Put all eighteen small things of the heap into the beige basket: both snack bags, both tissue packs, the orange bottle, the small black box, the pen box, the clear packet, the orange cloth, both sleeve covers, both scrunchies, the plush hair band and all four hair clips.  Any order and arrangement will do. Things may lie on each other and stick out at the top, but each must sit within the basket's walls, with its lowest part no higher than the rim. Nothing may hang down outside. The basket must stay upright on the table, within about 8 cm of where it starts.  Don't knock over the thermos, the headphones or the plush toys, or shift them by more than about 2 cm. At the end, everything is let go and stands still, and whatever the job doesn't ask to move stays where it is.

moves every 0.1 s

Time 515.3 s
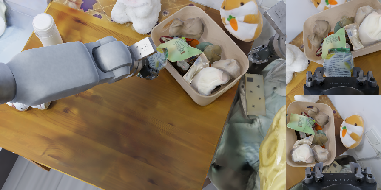C570 R581718362497592539579478557064e594597259 L512752372533584544541529413065e423634297

L521488512498496495490
L522489512498496495490
L526490513497494494490
L535487514497494493490
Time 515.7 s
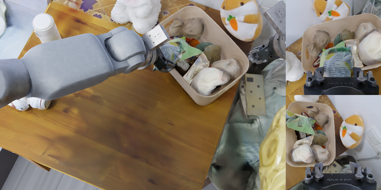C570 R581718362497592539579478557064e594597259 L524748375538583542550520415065e429637299

L523490512498496495490
L523493511498496495490
L526494513497495494490
L531493513497495494490
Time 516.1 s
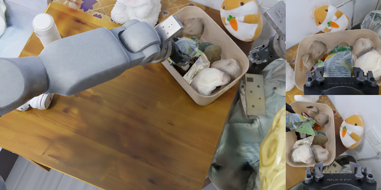C570 R581718362497592539579478557064e594597259 L534746378542581540555513417065e435641300

L522494513498496496490
L514502511499497498490
L509508508499498498490
L507511505
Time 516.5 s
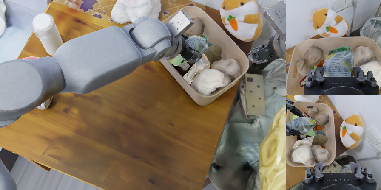C570 R581718362497592539579478557064e594597259 L542747381544581539558508419065e441645301

L505508506500498499490
L504507506500498499490
L501508505
L498509505
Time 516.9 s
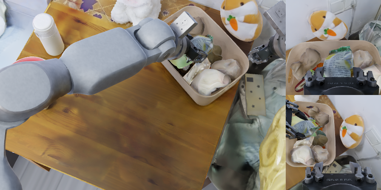C570 R581718362497592539579478557064e594597259 L547749381546580539559506419065e444648301

L496510504499498501490
L495511504
L494512504
L492510504
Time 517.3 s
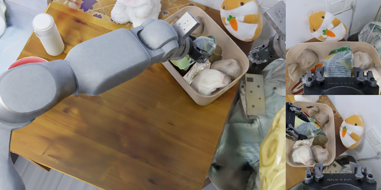C570 R581718362497592539579478557064e594597259 L549750382547579539559505420065e446650302

L490508504
L490508504e495506500
L490506504e495505500
L491503505
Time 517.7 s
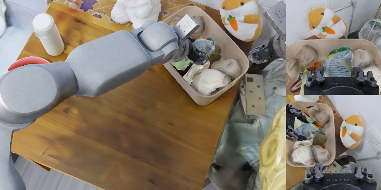C570 R581718362497592539579478557064e594597259 L548753381546580538559505420065e446652302

L492500506
L494500505
L495500504
L497500502
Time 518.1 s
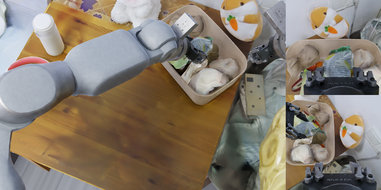C570 R581718362497592539579478557064e594597259 L547753382545580539560505420065e446651302

hold
hold
hold
hold
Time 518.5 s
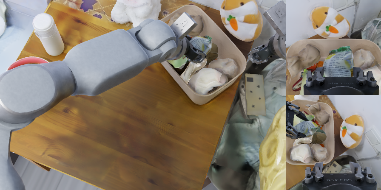C570 R581718362497592539579478557064e594597259 L546753383544580540560506420065e445651302

hold
L501502499
L502505499
L502507500
L501504500
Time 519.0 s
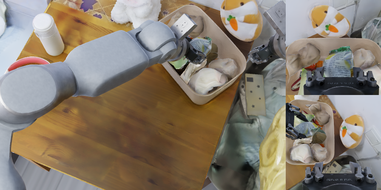C570 R581718362497592539579478557064e594597259 L546754383544580539560506421065e446652302

L501504500
L500505500
L500507500
L501505499
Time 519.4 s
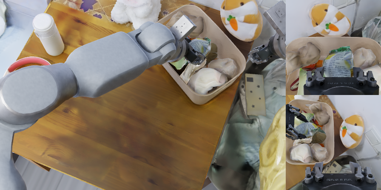C570 R581718362497592539579478557064e594597259 L546756383544580540561506421065e446654302

L501505499
L502505499
L503506499e499508500
L503504499e498507500
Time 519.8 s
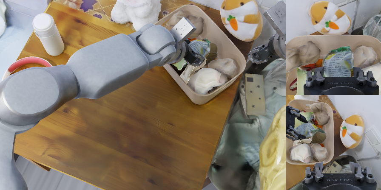C570 R581718362497592539579478557064e594597259 L546759383544581540560506420065e446656302

L502503499
L502503500
L502505499
L502504499
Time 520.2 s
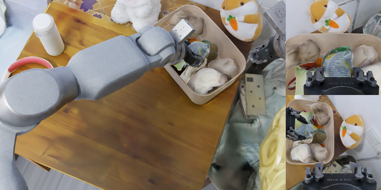C570 R581718362497592539579478557064e594597259 L546760383544581540561506421065e446657302

L502504499
L502505500
L503506499
L503503499
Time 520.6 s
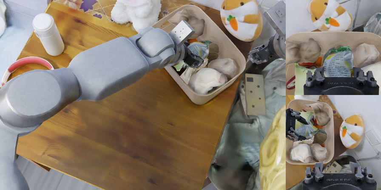C570 R581718362497592539579478557064e594597259 L545762383544581540561506421065e447659302

L503501498
L503500498
L503500498
L503500498
L503500498
L503500498
L503499498
L502499498
L502499499
